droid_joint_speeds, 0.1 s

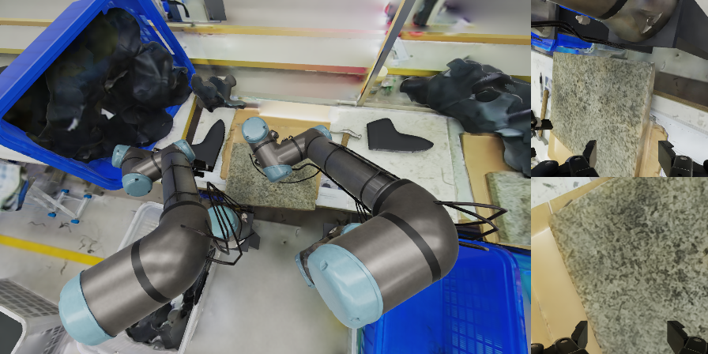R joints 126 -91 126 -135 -100 -33, 317 106 127, 23 -5 -97, -90 36 -23, 83. L joints 129 -106 139 -103 -129 33, 202 348 136, 19 -66 -73, -15 71 -68, 67. Camera -93 -3 981, 33 12 -94, 14 -99 -8

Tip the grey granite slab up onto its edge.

[0.81, -0.18, 0.72, -0.92, -0.66, 0.23, 0.06, 0.31, 0.24, 0.24, -0.04, -0.03, 0.37, 0.24]
